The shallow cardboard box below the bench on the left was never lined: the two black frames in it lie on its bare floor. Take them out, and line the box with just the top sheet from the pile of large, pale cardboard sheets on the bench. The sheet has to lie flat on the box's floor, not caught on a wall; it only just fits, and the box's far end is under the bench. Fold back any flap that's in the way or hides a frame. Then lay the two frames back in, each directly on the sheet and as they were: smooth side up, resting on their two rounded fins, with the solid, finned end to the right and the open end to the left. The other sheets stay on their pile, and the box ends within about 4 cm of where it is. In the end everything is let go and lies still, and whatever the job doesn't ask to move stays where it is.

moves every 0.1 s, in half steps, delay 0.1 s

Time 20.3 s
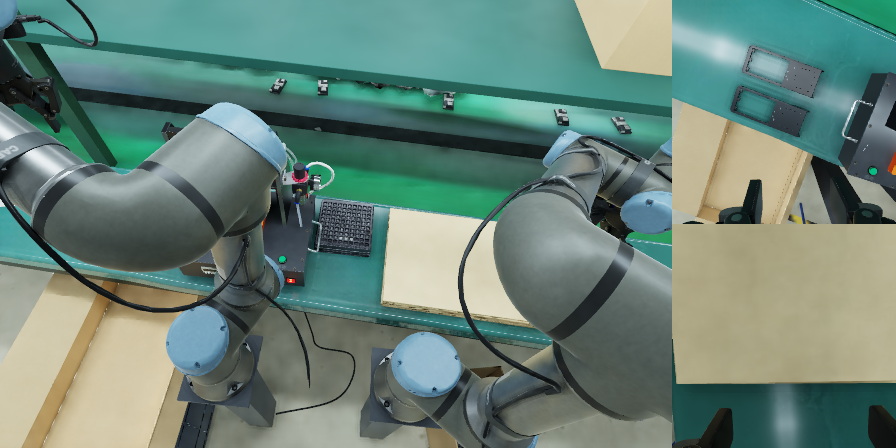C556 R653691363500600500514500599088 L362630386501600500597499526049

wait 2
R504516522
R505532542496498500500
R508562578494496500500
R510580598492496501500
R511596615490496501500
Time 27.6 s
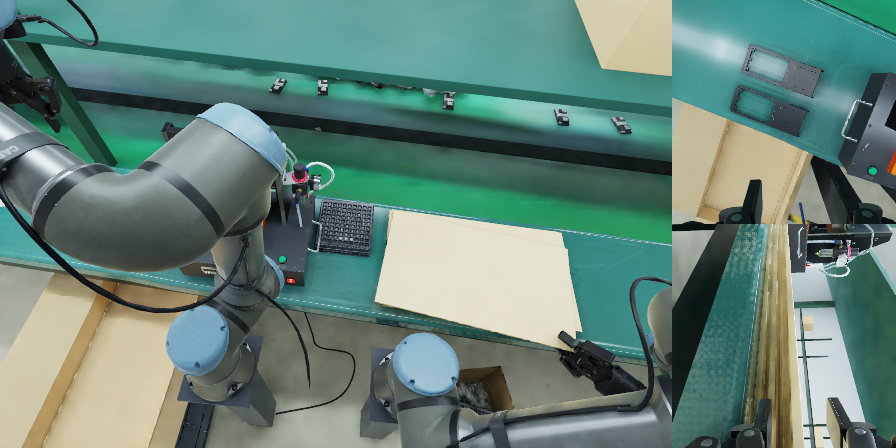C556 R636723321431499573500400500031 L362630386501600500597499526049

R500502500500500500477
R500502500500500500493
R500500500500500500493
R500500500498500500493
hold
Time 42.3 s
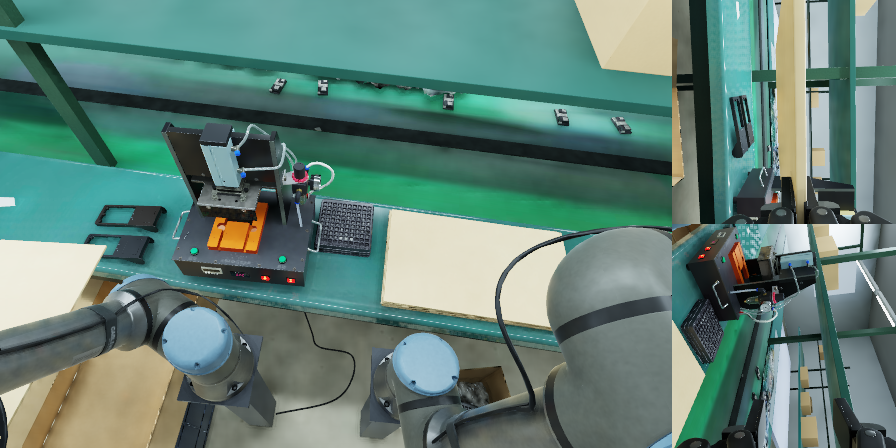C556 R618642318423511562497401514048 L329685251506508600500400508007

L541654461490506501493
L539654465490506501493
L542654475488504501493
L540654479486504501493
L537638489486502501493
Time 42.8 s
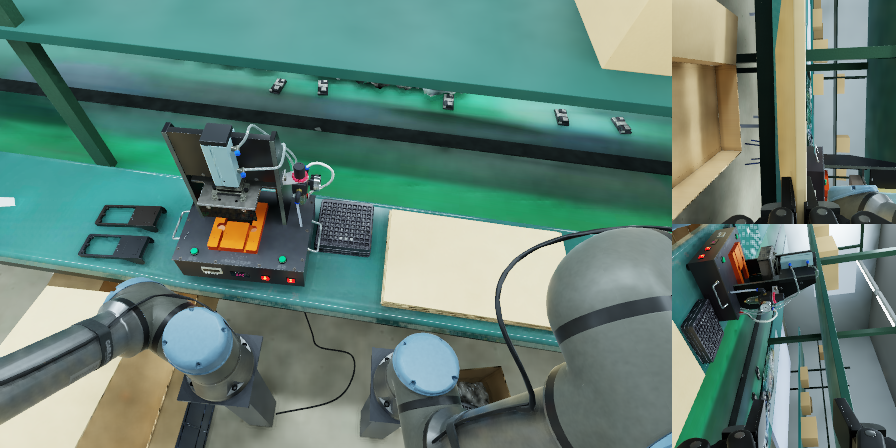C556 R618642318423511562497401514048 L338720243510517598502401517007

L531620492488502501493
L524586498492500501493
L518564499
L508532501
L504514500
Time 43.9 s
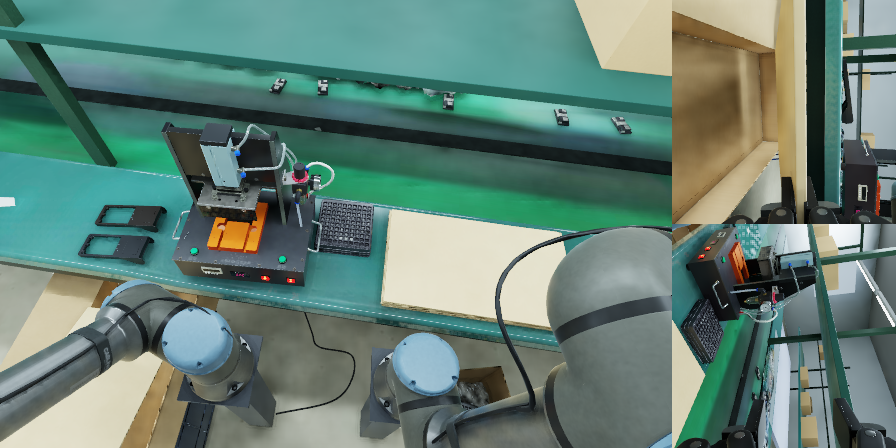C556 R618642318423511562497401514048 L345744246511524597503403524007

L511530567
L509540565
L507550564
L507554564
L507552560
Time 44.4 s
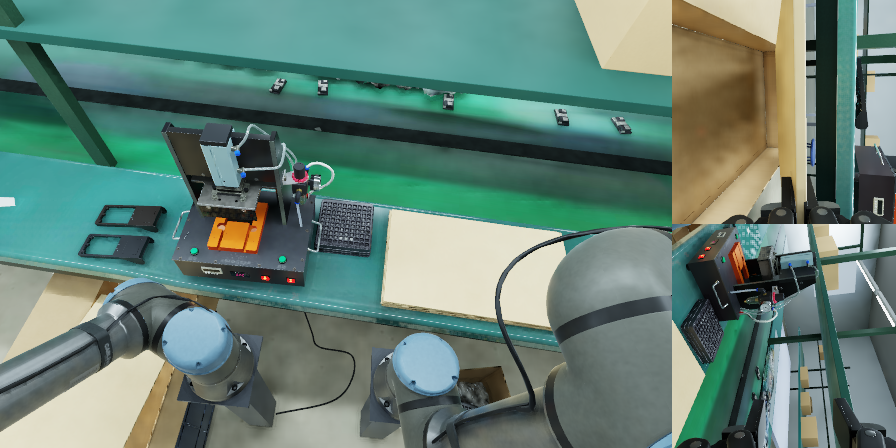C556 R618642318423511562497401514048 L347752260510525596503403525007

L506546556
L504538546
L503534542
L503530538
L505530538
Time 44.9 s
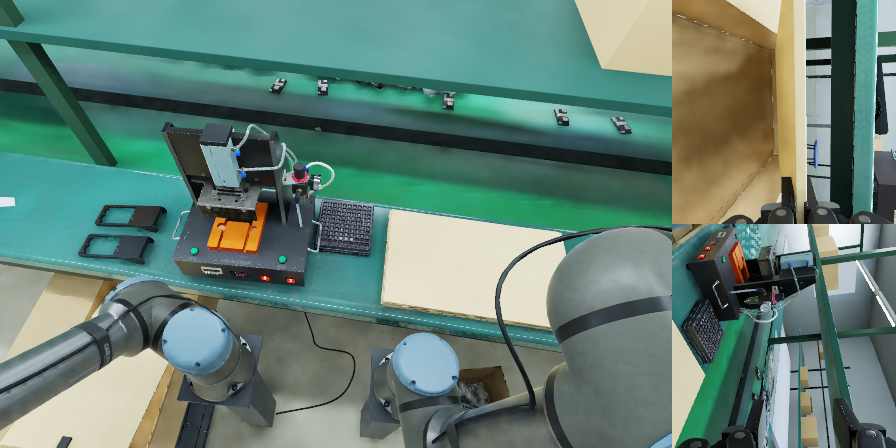C556 R618642318423511562497401514048 L348761271510525596503403525007

L505528536
L505528534
L502516524494500500514
L501508514488500501513
L501500508482500501530
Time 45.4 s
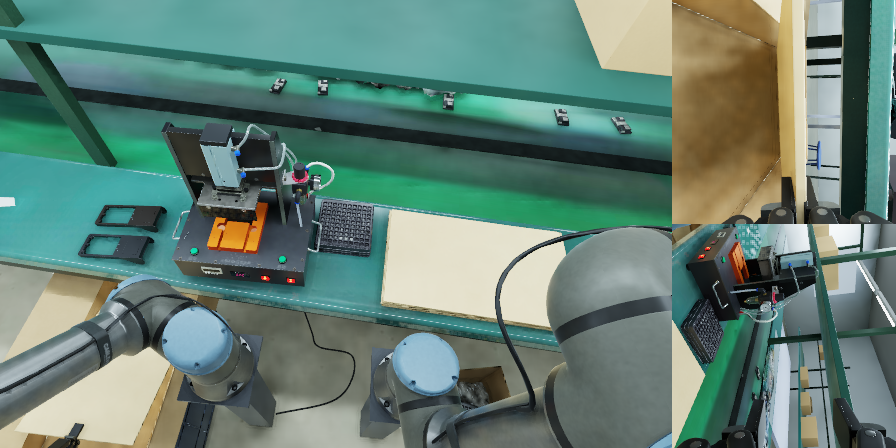C556 R618642318423511562497401514048 L349767278510526596503404526012

L500500506482500501520
L501504508474500502528
L501510508466500503516
L501514512460502503525
L501514510460502505514
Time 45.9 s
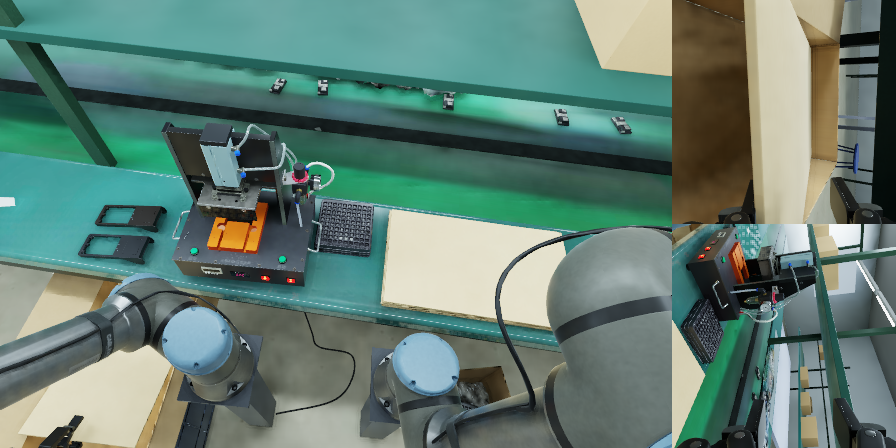C556 R618642318423511562497401514048 L350768280509542590504409542049

L501520510458500505523
L501526508458500505512
L500538506458500503519
L500546504460500503509
L500546502464500505514
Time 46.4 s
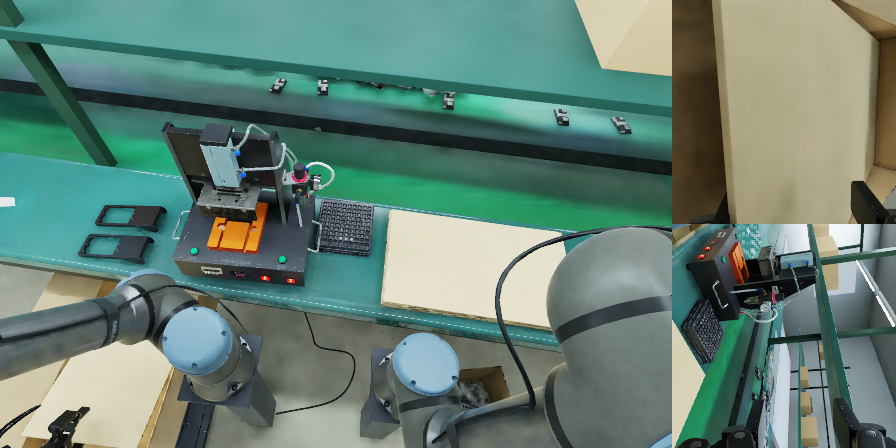C556 R618642318423511562497401514048 L350773282508569572507428569074

L500540502468500504505
L500524502482500501505
L500510504492500501500
hold
hold
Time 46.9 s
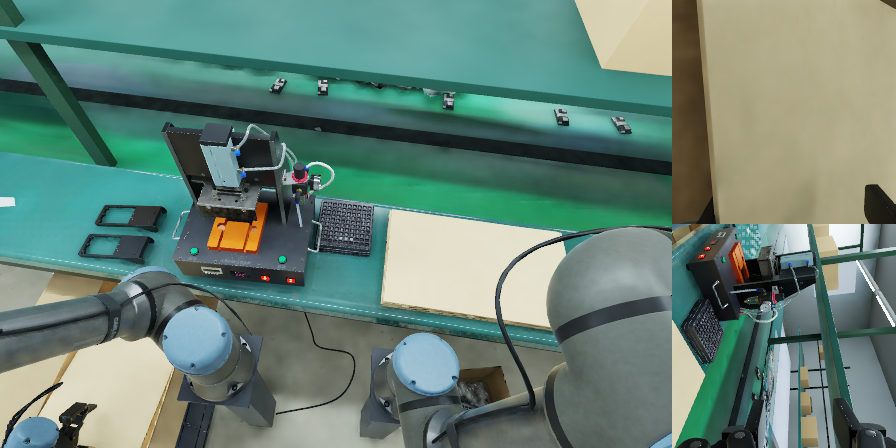C556 R618642318423511562497401514048 L350781282506582556508443582088

hold
hold
L500522494488500501500
L499544488476500502500
L501562484466500503500
L499564484466500503500
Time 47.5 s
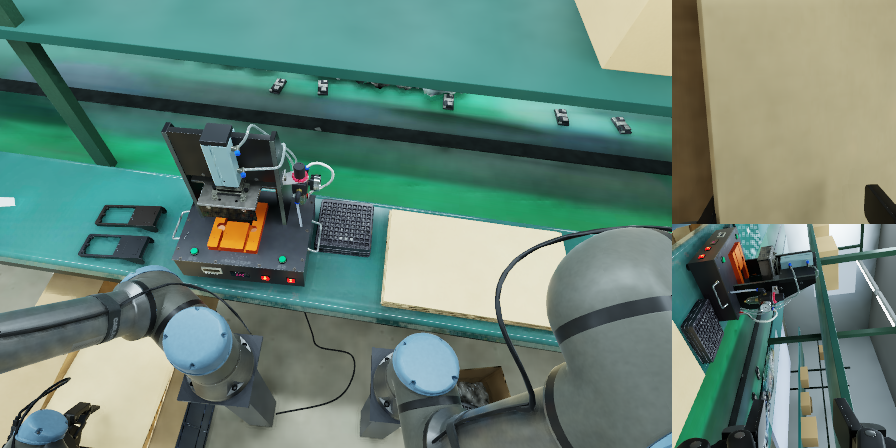C556 R618642318423511562497401514048 L349785280505587548509451587088

L499560488470500502500
L499558490474498502500
L501540490476500502500
L501528488476500502500
L501516488476500502500
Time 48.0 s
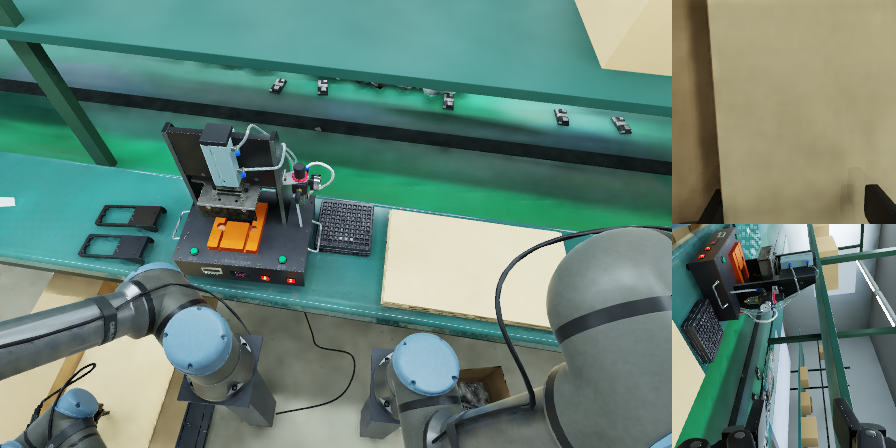C556 R618642318423511562497401514048 L349797278503596529510470595088

L501516488478498502500
L501500490478500502500
L501486490478500502500
L502454494480500502500
L497430492484500501500
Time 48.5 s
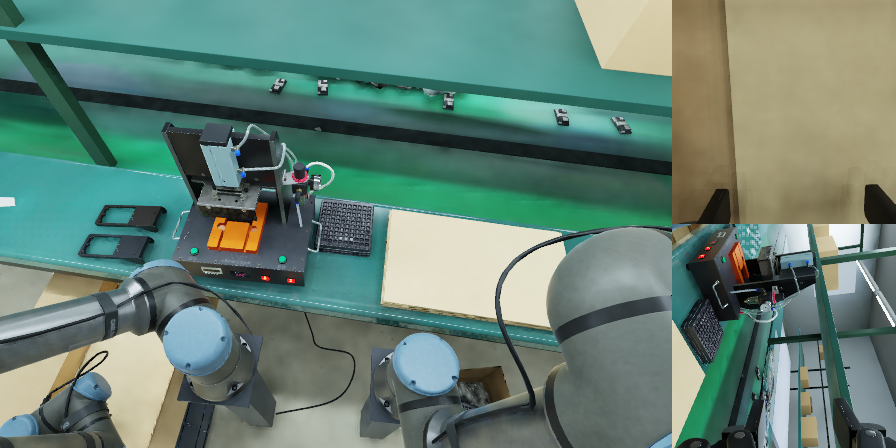C556 R618642318423511562497401514048 L349797275502599510510490599088

L498396494488500501500
L500378496490500501500
L500392498492498503500
L500420498494500502500
L500464500
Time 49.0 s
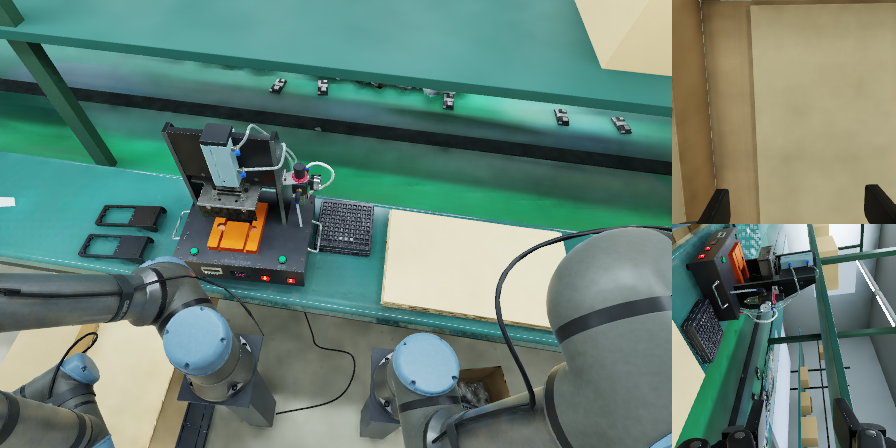C556 R618642318423511562497401514048 L349775274500600502510498599088

L500484500
hold
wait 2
L501484516
L503466534
L505434568
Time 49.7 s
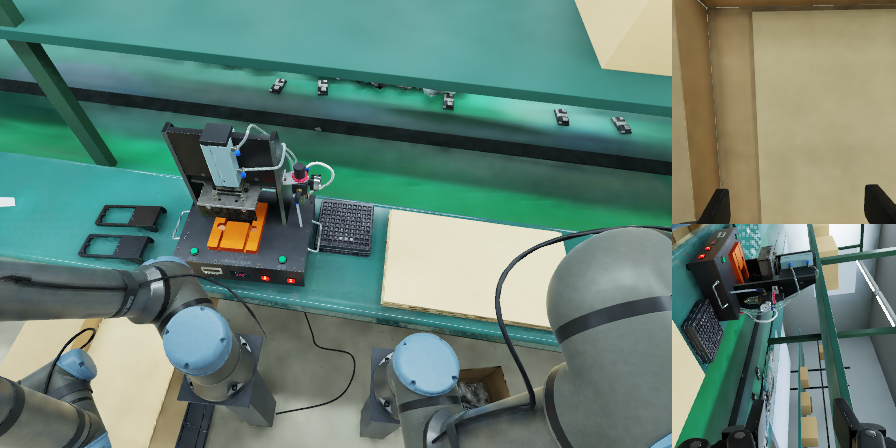C556 R618642318423511562497401514048 L349770276500600501510499599088

L509416586
L510400604
L510398604
L508396608
L508396606
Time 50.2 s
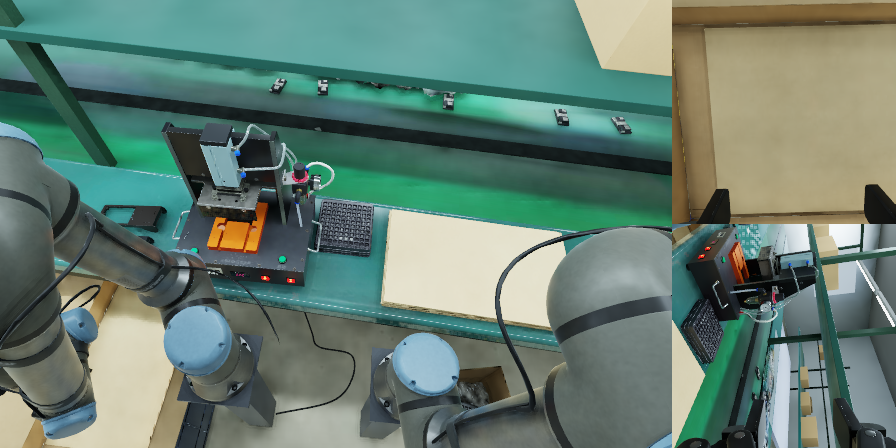C556 R618642318423511562497401514048 L351751296500600501510499599088

L508396608
L506396606
L507400610
L507404612
L509416618
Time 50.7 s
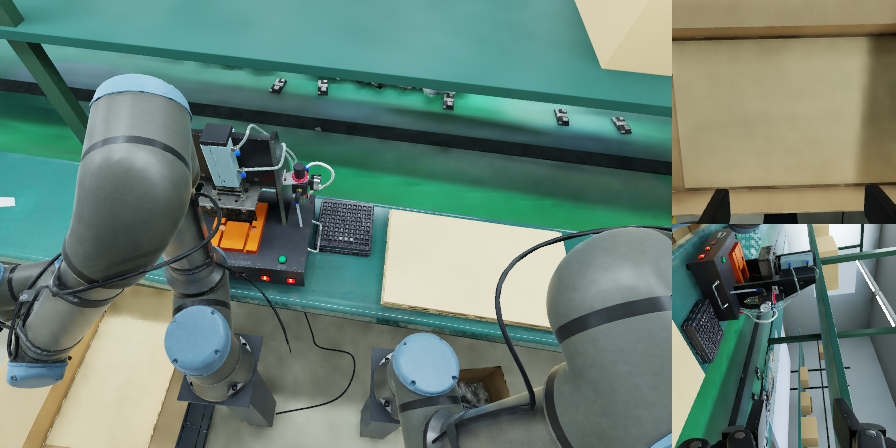C556 R618642318423511562497401514048 L353728321500600501510499599088

L511426619
L512440627
L512446631
L511460640
L513468643
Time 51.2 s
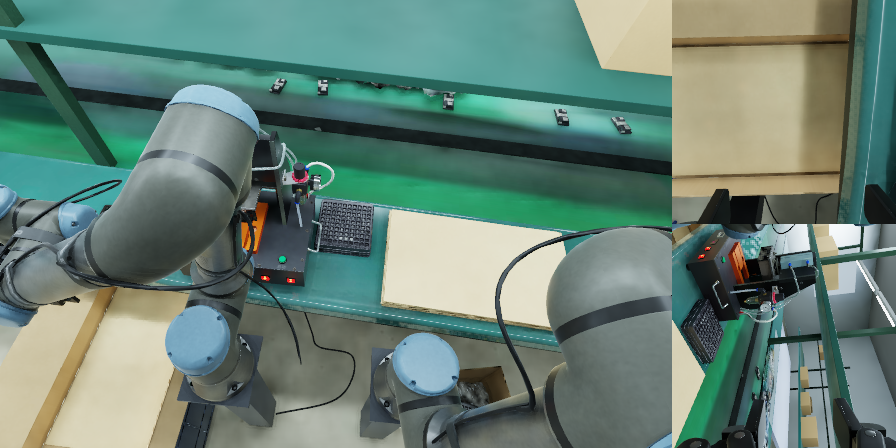C556 R618642318423511562497401514048 L356713349500600501510499599088

L513476641
L513476635
L510484604
L508488576
L505494534
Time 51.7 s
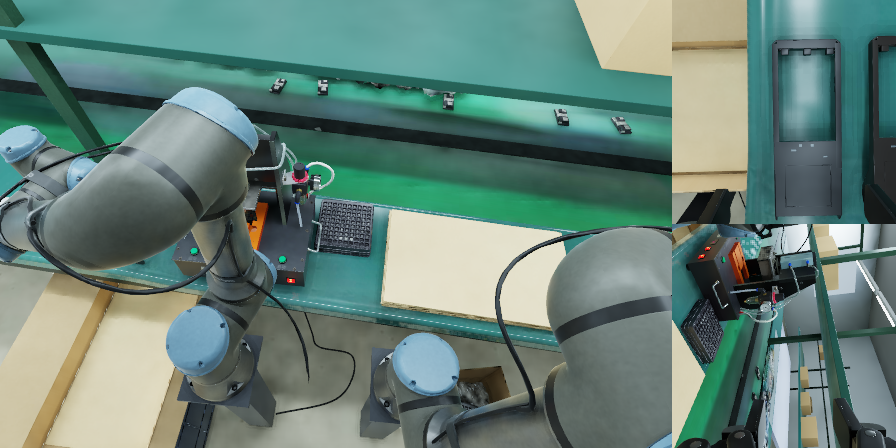C556 R618642318423511562497401514048 L358708377500600501511499599088

L501496516
hold
hold
L498524500
L498550500
L498584500500502500500
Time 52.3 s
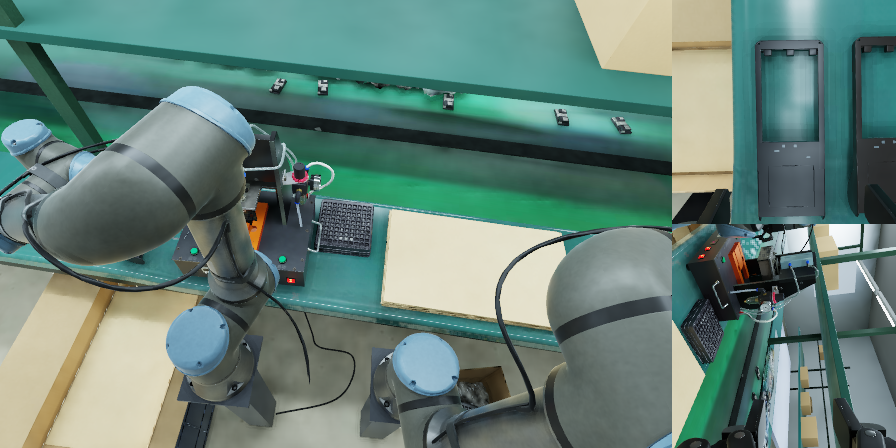C556 R618642318423511562497401514048 L359709381500600501511499599088

L498598500
L498598500
L500590500
L500566498
L502550498
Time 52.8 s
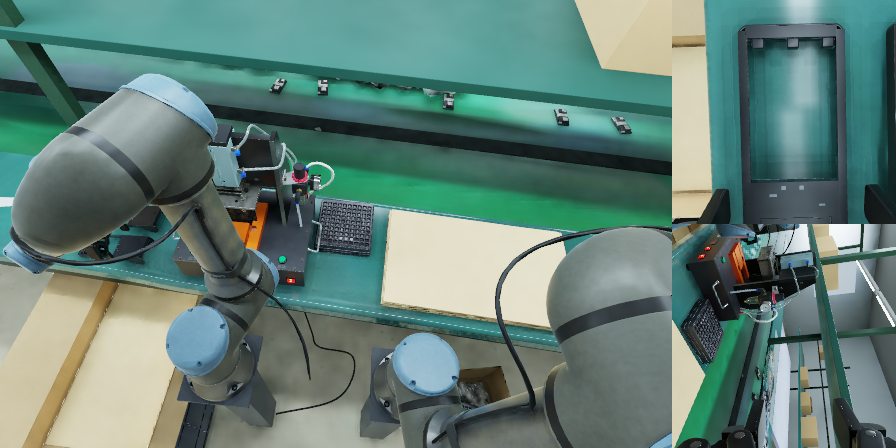C556 R618642318423511562497401514048 L358729381500600501511499599088

L500516498500500498460
L500500500500500498460
L500484500500500500460
L500482500500500502460
L500486500500500502460
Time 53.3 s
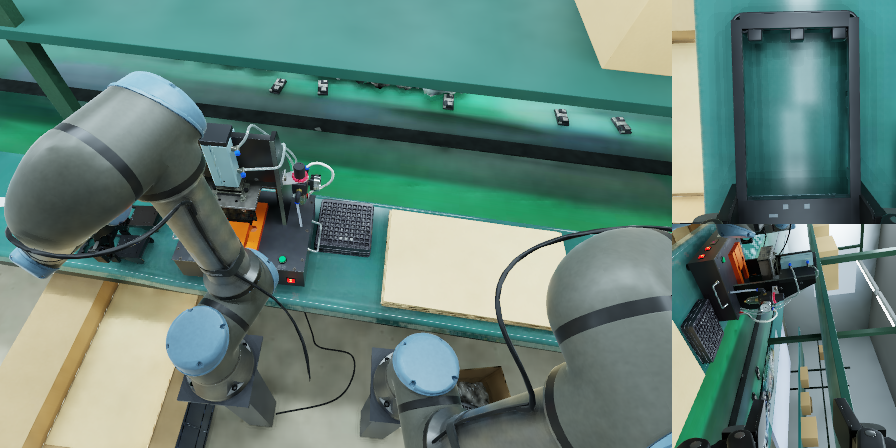C556 R618642318423511562497401514048 L358732381501600501511499599071

L500494500500500500460
hold
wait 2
L498474496
L498450494
L496416480
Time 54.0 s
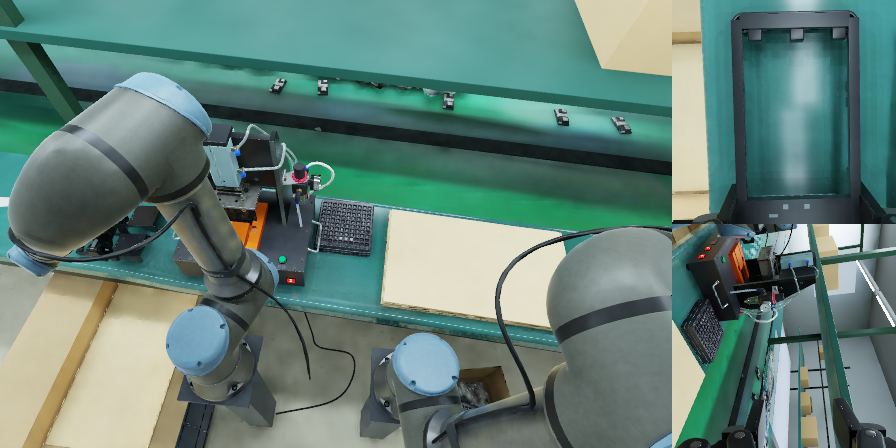C556 R618642318423511562497401514048 L358729381500600501511499599071

L498400470
L497420430
L496452400
L498492368
L497504364
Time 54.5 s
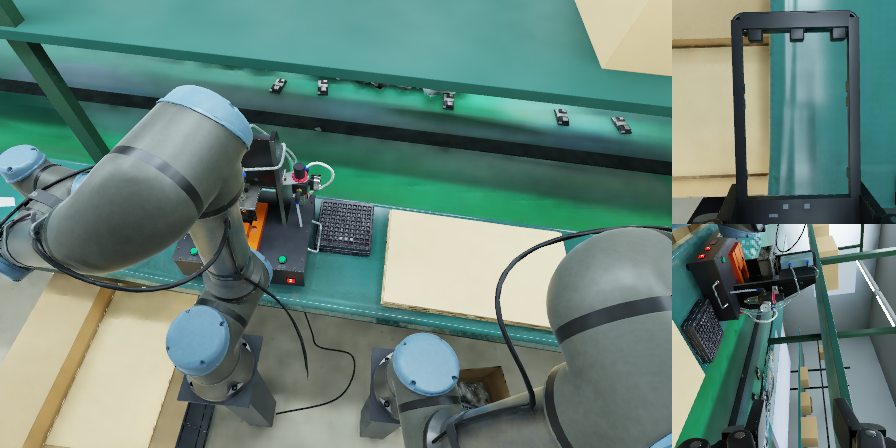C556 R618642318423511562497401514048 L358713367500600501511499599071

L498530374
L497546390
L502578418
L505596433
L507624459
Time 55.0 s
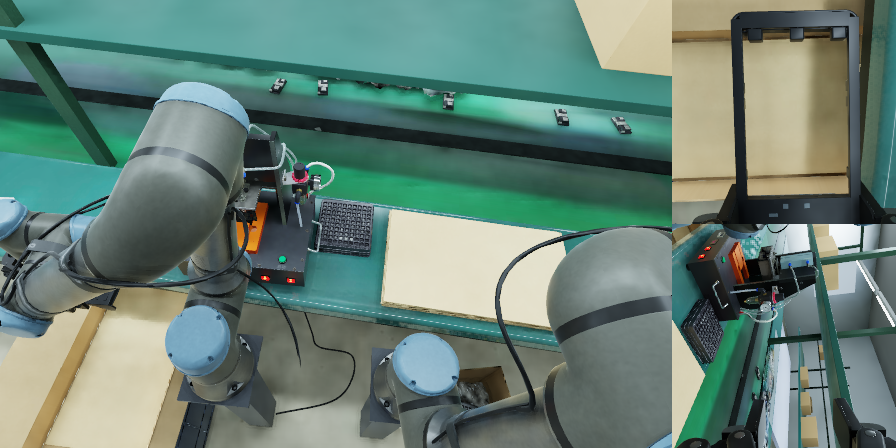C556 R618642318423511562497401514048 L357723342500600501511499599071

L508636469
L509646481
L509644483
L507640487
L505634492
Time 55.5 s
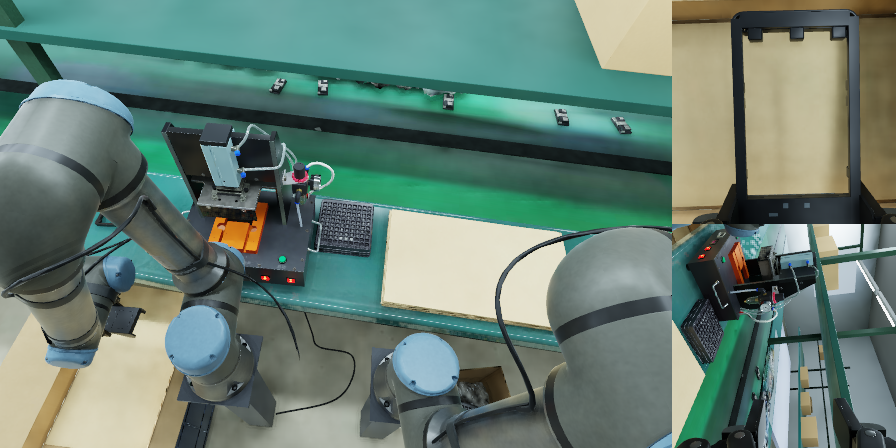C556 R618642318423511562497401514048 L358754336500600501511499599071

L504632494
L504632498
L502628498
L502624500
L502596500
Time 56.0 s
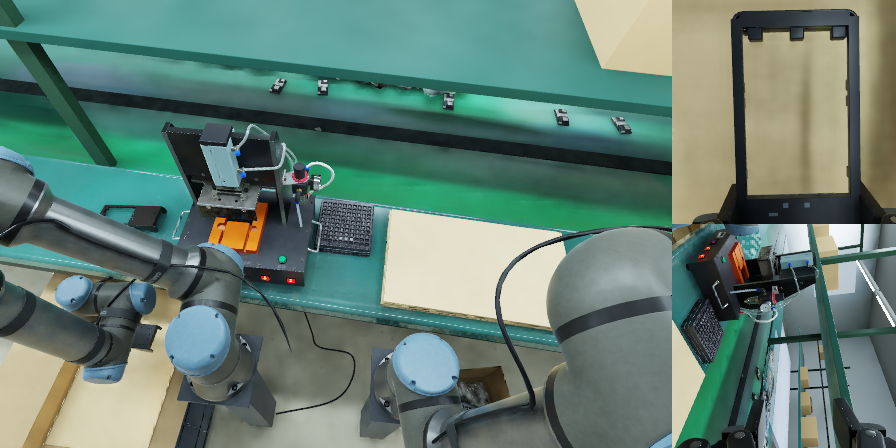C556 R618642318423511562497401514048 L359783335500600501511499599071

L502572500
L500546500
L500540500
L500522500500500500517
L502510500500500500517
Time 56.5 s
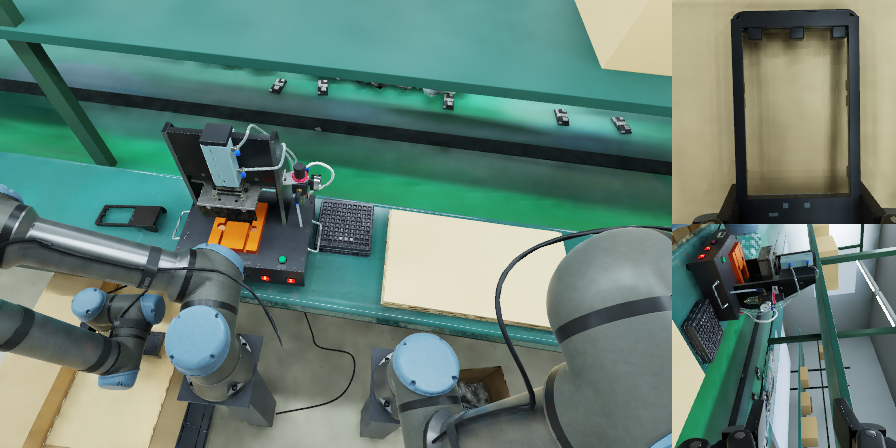C556 R618642318423511562497401514048 L359797335500600501511499599071

L502502500500500500517
L502502500500500500512
hold
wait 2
L500476498
L500450498
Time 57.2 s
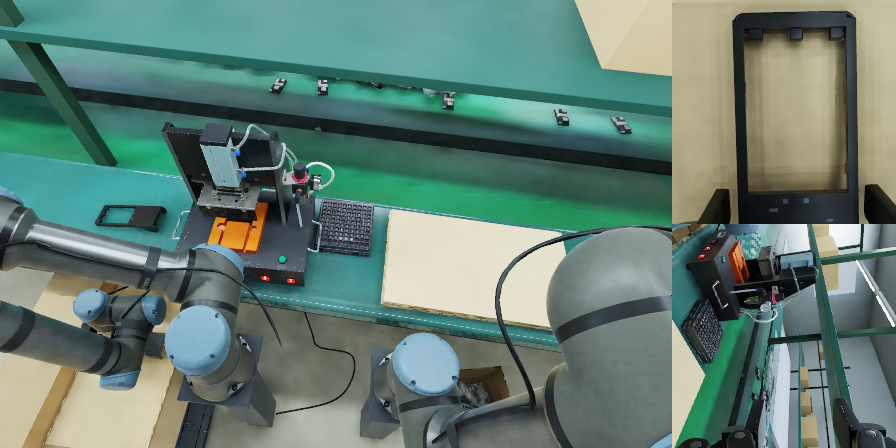C556 R618642318423511562497401514048 L359798335500600501511499599088

L498404498
L498380498
L498356496
L498354496
L496350496
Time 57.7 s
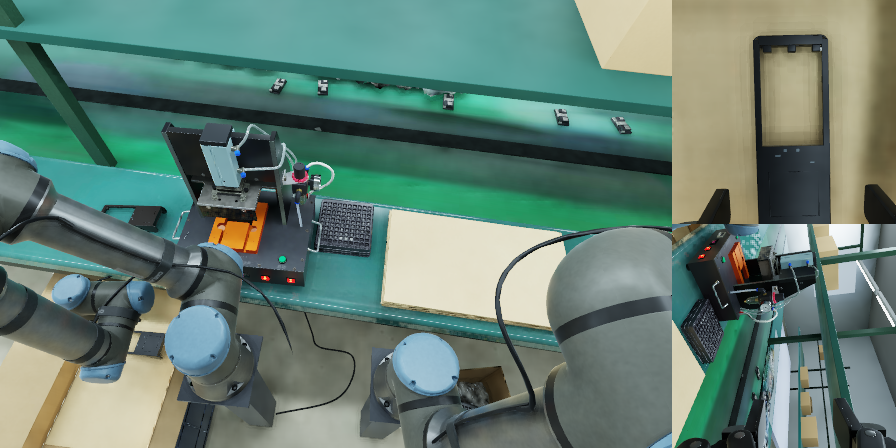C556 R618642318423511562497401514048 L359775335501600501511499599088

L494352496
L490352497
L486352497
L482352499
L482356503
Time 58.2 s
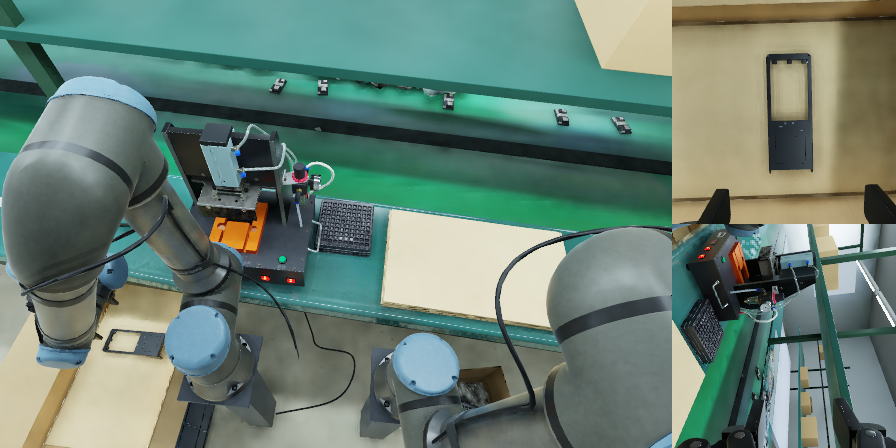C556 R618642318423511562497401514048 L358741334501600501511499599088

L484372523
L489390541
L496418575
L501436594
L508462624
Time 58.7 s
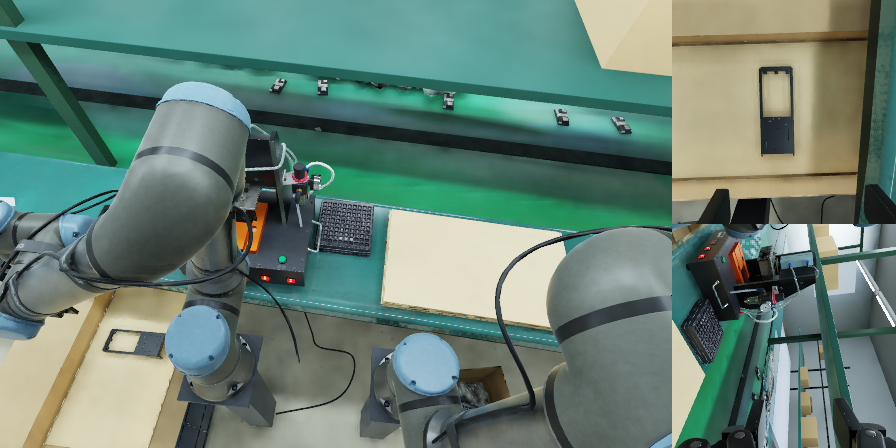C556 R618642318423511562497401514048 L355716343500600501511499599088

L513474635
L516484647
L514484647
L514484647
L513484645
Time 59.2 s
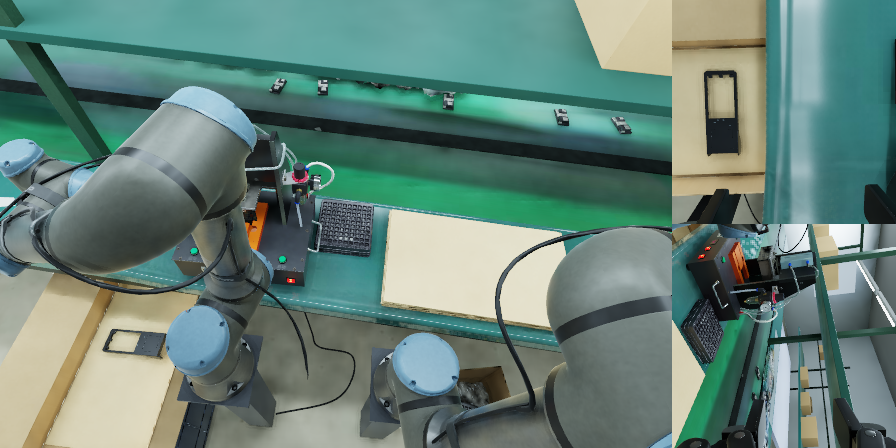C556 R618642318423511562497401514048 L358711374500600501511499599088

L515484641
L513486635
L510488604
L508492576
L505496536
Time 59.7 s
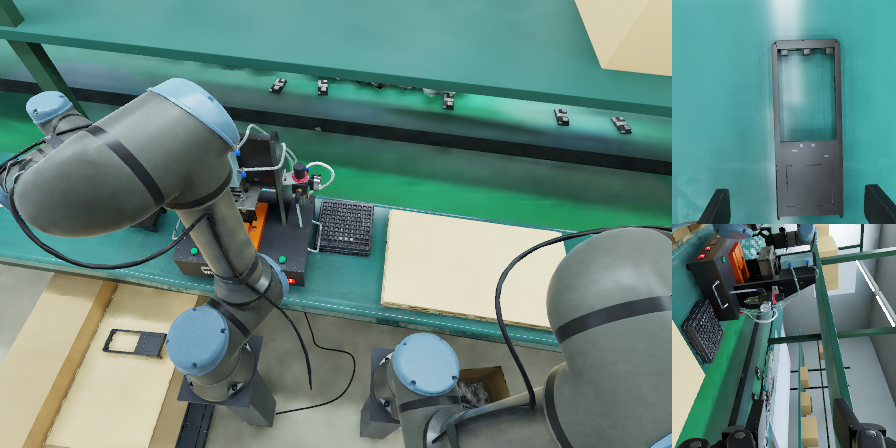C556 R618642318423511562497401514048 L361708403500600501511499599088

L501498518
hold
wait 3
L500524500
L500550500
L500584500
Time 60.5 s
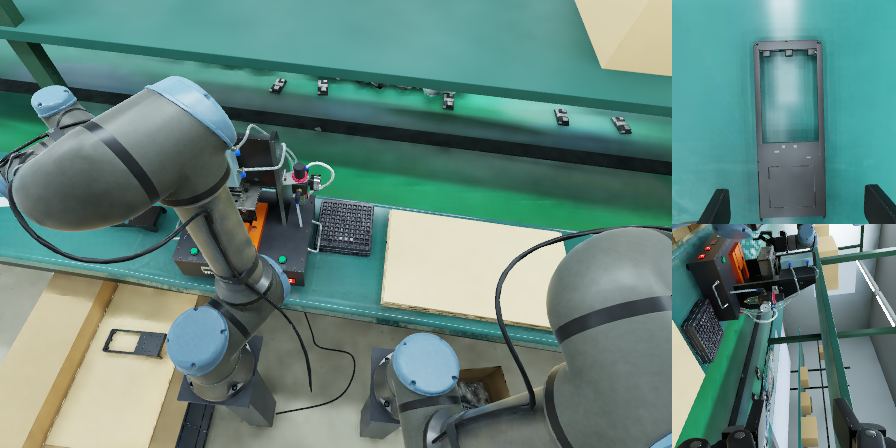C556 R618642318423511562497401514048 L361709406500600501511499599088

L498598500
L500598500
L500588500
L500564500
L500550498
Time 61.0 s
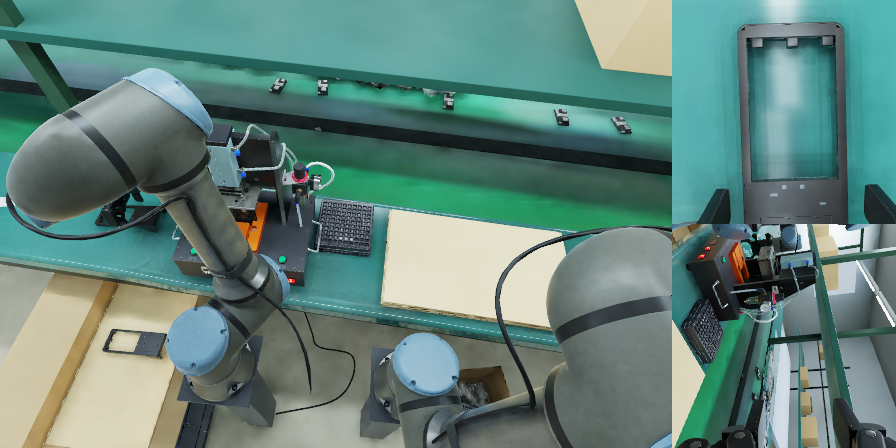C556 R618642318423511562497401514048 L361728407500600501511499599088

L502518498500498500460
L502500498500498500460
L500484500500500500460
L500480500500500500460
L498486500500500500460
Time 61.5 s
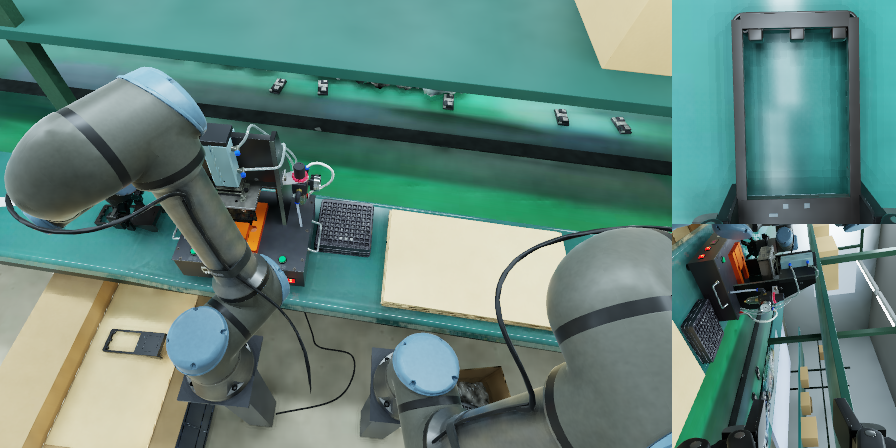C556 R618642318423511562497401514048 L361732406500600501511499599071

L500492500500500500460
hold
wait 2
L498472498
L498446494
L496412476
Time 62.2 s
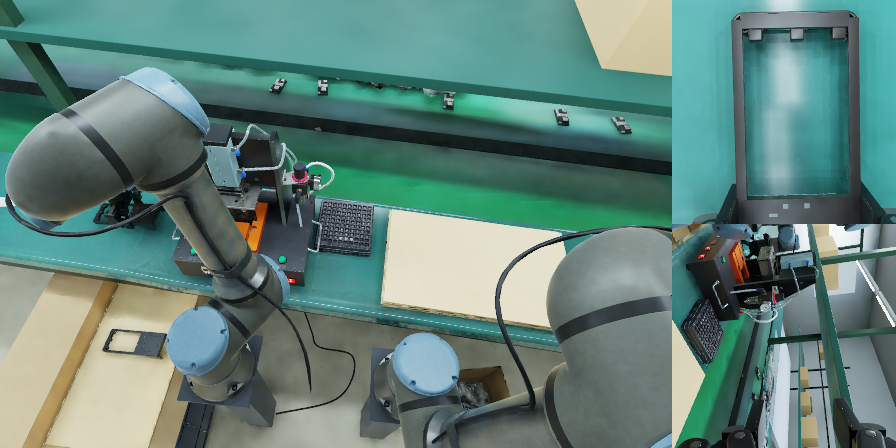C556 R618642318423511562497401514048 L361728406501600500511500599071

L497398462
L494420418
L491456386
L490492352
L492498348
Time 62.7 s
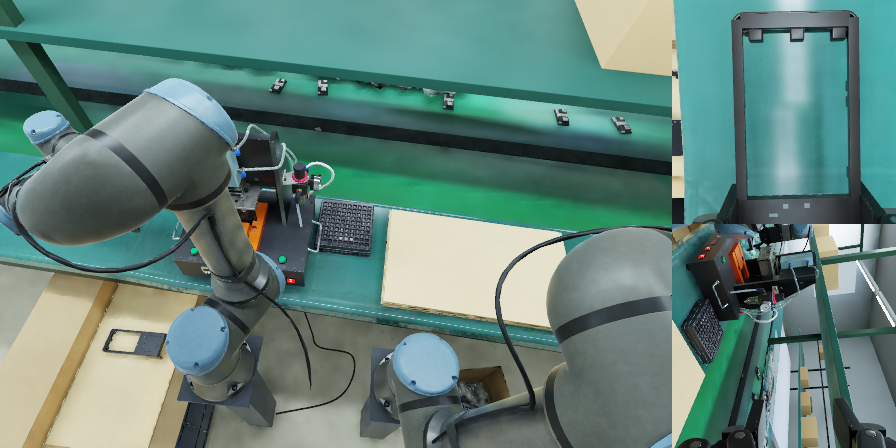C556 R618642318423511562497401514048 L360713390501600501511499599071

L492504344
L492506346
L490518352
L493528356
L493546364
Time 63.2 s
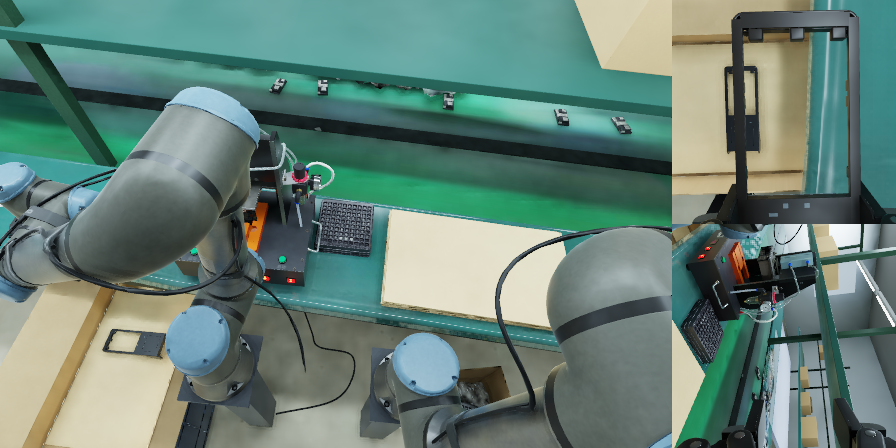C556 R618642318423511562497401514048 L358715356501600501511499599071

L496556370
L495576380
L497588384
L498606392
L500614396
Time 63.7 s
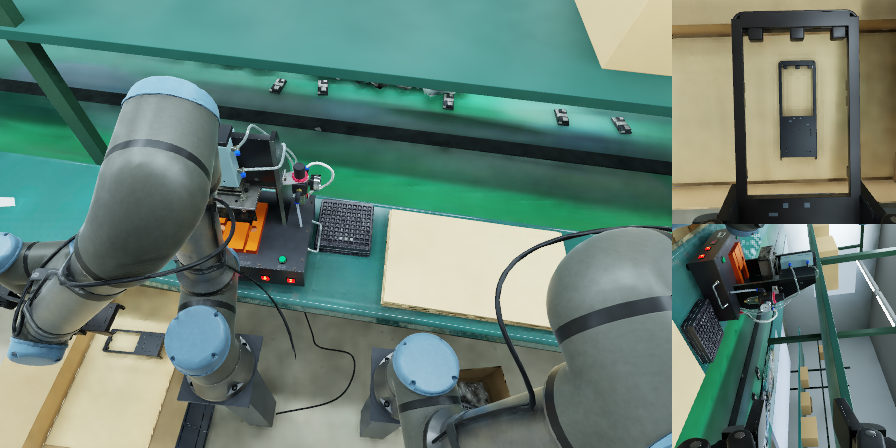C556 R618642318423511562497401514048 L356730328500600501511499599071

L499624410
L500626420
L501630442
L502628454
L504632474
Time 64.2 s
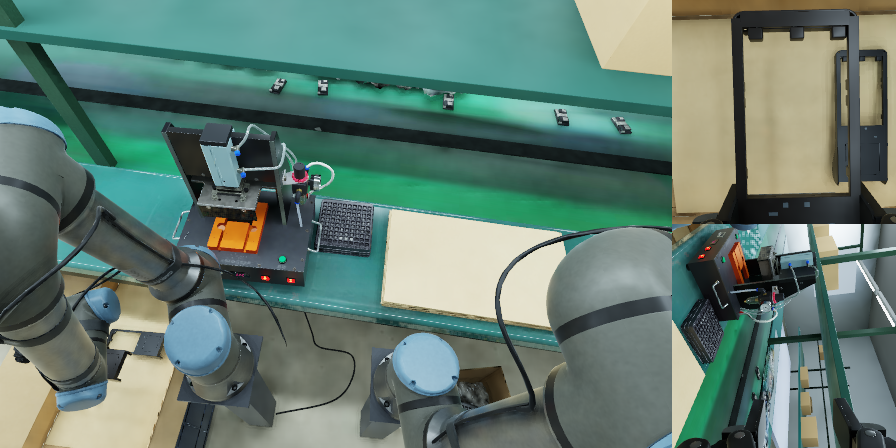C556 R618642318423511562497401514048 L355758309500600501511499599071

L503634484
L502636496
L502632498
L502604500
L502578500
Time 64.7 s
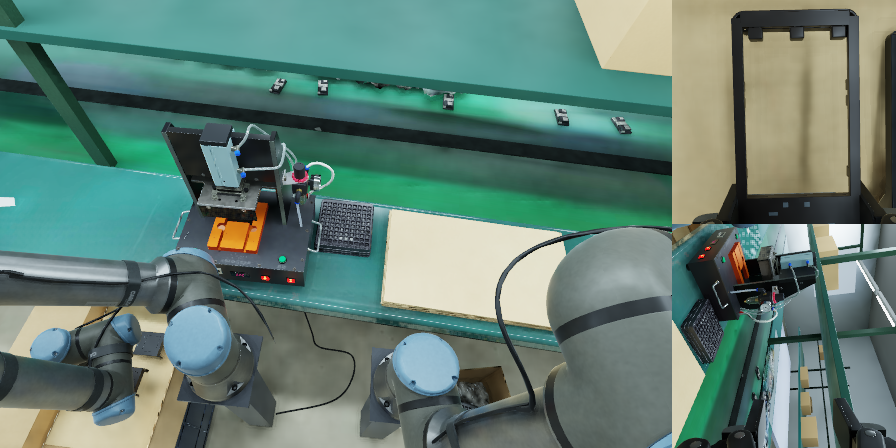C556 R618642318423511562497401514048 L356788307500600501511499599071

L500550500
L502542500
L502522500500500500517
L502510500500500500517
L500500500500500500517
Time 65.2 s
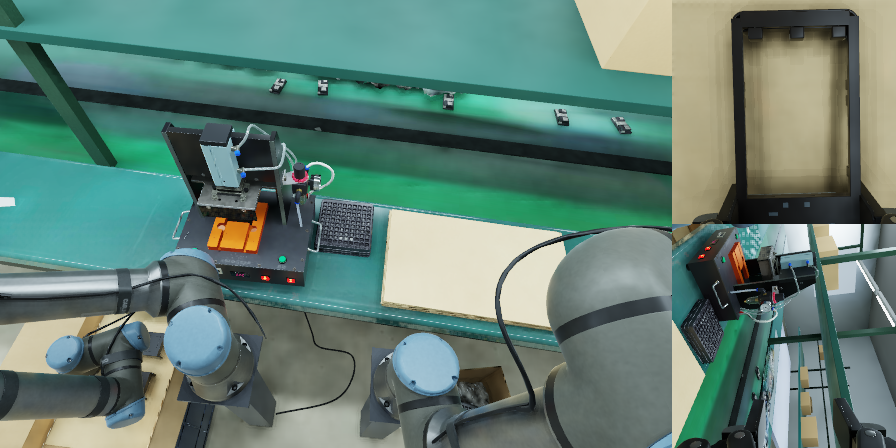C556 R618642318423511562497401514048 L356798307500600501511499599074

L500500500500500500512
hold
hold
L500474500
L500448500
L500398500
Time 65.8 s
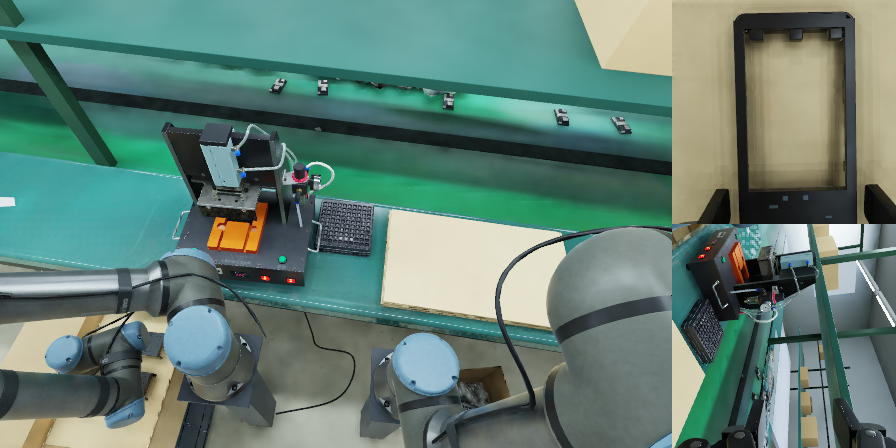C556 R618642318423511562497401514048 L356796307501600501511499599088

L500370500
L498350500
L498354498
L498386500
L500416500
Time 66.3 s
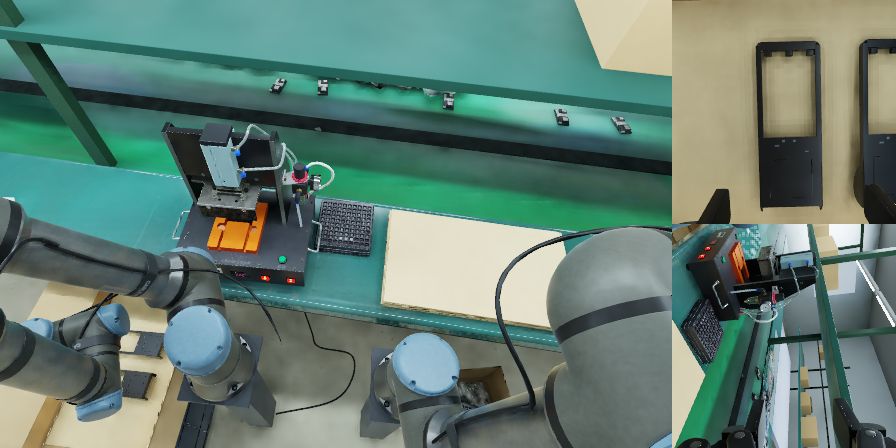C556 R618642318423511562497401514048 L356770307501600501511499599088

L500462500
L500482500
hold
hold
hold
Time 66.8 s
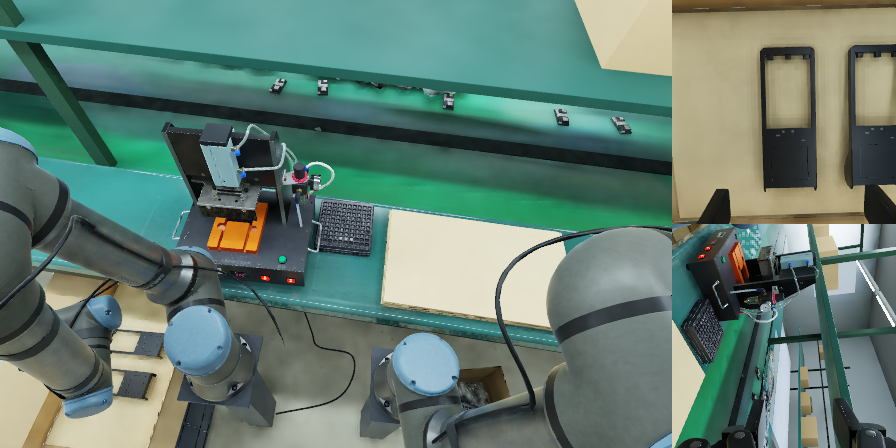C556 R618642318423511562497401514048 L356759307500600501511499599088

hold
hold
hold
hold
hold
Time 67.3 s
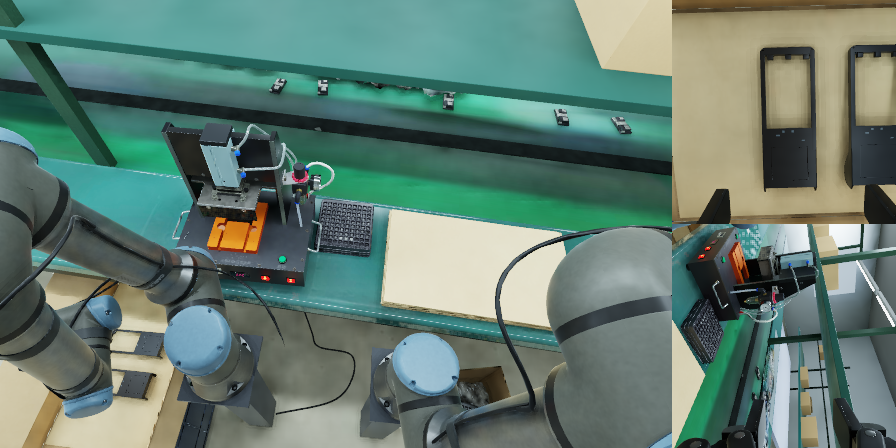C556 R618642318423511562497401514048 L356759307500600501511499599088

hold
hold
hold
hold
hold
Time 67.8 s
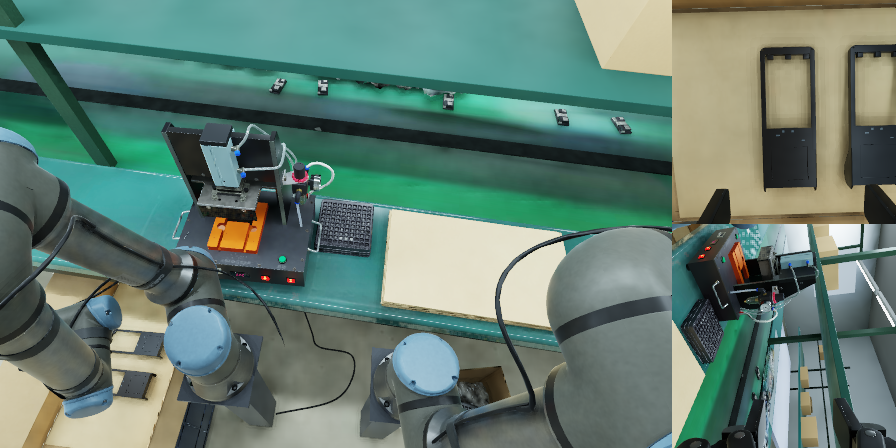C556 R618642318423511562497401514048 L356759307500600501511499599088

done
